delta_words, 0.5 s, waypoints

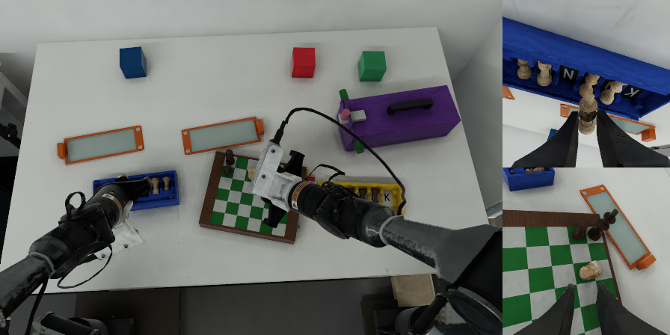R 22 779 280, -49 72 50, 38 -34 86, 19. L -257 791 271, -6 81 58, -92 17 -34, 15. Camera 853, 0 93 37, 100 0 0

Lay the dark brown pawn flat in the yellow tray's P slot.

R left 53 up 26 away 20 tipnear 1 cw 14 tipleft 23 close 1 L left 48 down 12 near 5 tipnear 6 cw 10 tipleft 22 close 15
